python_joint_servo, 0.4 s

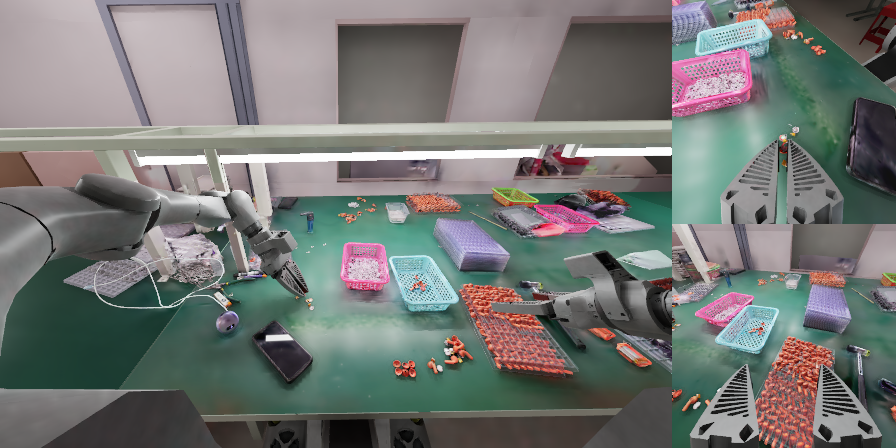R joints -129 -42 57 -137 51 -65 22, 166 -420 131, 71 18 -68, 25 -97 0, 118. L joints -2 33 122 -44 -50 -25 -72, 304 136 35, -15 -52 -84, -94 33 -4, 14. Base. Camera -242 24 570, 88 0 -47, 0 -100 -1
right.servo_j([-2.256, -0.738, 0.990, -2.394, 0.895, -1.127, 0.390])
right.gripper.move(0.118)
left.servo_j([-0.029, 0.572, 2.125, -0.768, -0.867, -0.434, -1.249])
left.gripper.move(0.014)
base.move(0.000, 0.000, 0.000)

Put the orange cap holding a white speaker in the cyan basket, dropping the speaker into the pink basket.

left.servo_j([-0.031, 0.574, 2.126, -0.772, -0.870, -0.431, -1.247])
left.gripper.move(0.000)
